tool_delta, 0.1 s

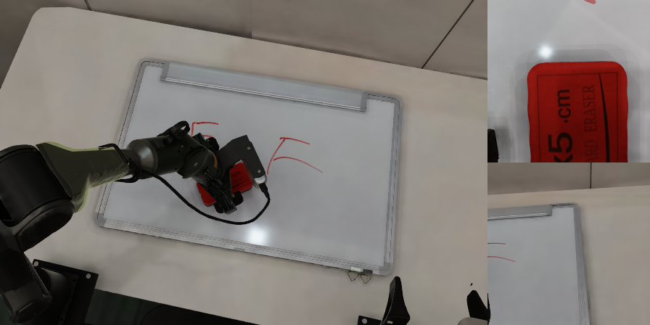R 262 656 48, 13 44 89, 99 4 -16, 100. L -36 887 288, 27 96 11, 41 0 -91, 93. Camera 923, 0 94 35, 100 0 0

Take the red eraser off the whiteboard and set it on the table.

L494501503500498500499
